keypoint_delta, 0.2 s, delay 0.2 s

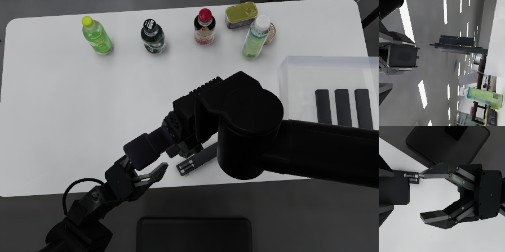R -33 622 87, -21 97 -14, -57 0 82, 37. L -89 637 60, 76 -26 60, -58 16 80, 56. Camera 853, -2 98 20, 100 2 0

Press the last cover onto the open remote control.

R500514496495502517516502489 L468491462481584517471495554
